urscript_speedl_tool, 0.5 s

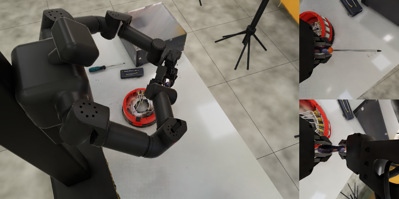R 84 1063 707, 33 81 48, 90 -11 -43, 30. L 110 1069 762, -4 99 -10, 91 -1 -41, 30. Camera 1189, 0 85 52, 100 0 0

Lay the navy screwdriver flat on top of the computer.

speedl(in_tool([-0.001, -0.001, -0.007, 0.00, -0.01, 0.00]), a=5) # right
rq_move(136) # right
speedl(in_tool([-0.001, -0.001, 0.001, 0.00, 0.00, 0.00]), a=5) # left
rq_move(255) # left
